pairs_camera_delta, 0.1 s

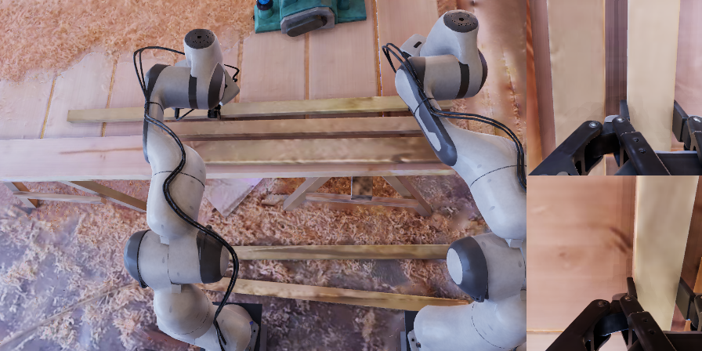R 416 -206 1230, 3 33 94, -4 94 -33, 40. L -137 -196 1324, 2 34 94, 4 -94 34, 40. Camera 1986, -15 -33 -93

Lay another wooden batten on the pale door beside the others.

R: position x=-3 y=+4 z=+5 rotation rx=+0.0 ry=-0.5 rz=+0.2 grip=-40 | L: position x=+4 y=+2 z=+8 rotation rx=+0.4 ry=-0.2 rz=+0.0 grip=-40
